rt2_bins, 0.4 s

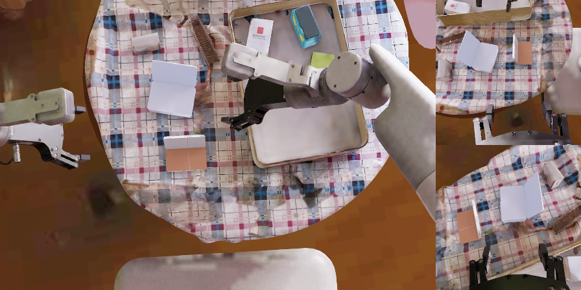R 443 -24 95, 14 66 -73, 98 -21 -1, 68. L 384 228 151, 5 -64 -77, -100 -9 0, 70. Camera 157 19 1164, 19 -1 -98, -5 -100 0

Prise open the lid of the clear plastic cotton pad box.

0 112 104 154 129 128 129 1 128 128 128 128 128 128 2
